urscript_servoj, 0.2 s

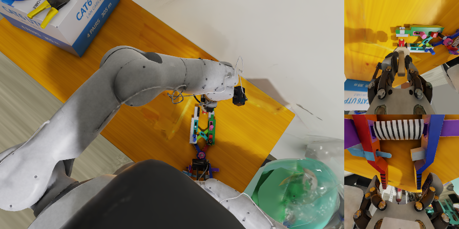R joints -16 -56 -30 -113 -1 53 45, 203 -111 11, 0 0 -100, 56 -83 0, 118. L joints -20 -93 59 -60 -39 -14 -48, 481 79 136, -1 0 -100, -82 -57 1, 16. Camera 182 20 1039, 19 16 -97, 63 -78 0
servoj([-0.2756, -0.9798, -0.5252, -1.9717, -0.0146, 0.9227, 0.7792]) # right
rq_move(6) # right
servoj([-0.3422, -1.6302, 1.0212, -1.0498, -0.6851, -0.2530, -0.8426]) # left
rq_move(222) # left

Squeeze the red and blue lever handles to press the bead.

servoj([-0.2759, -0.9804, -0.5252, -1.9702, -0.0146, 0.9219, 0.7792]) # right
rq_move(2) # right
servoj([-0.3188, -1.6362, 1.0295, -1.0319, -0.6749, -0.2527, -0.8315]) # left
rq_move(255) # left
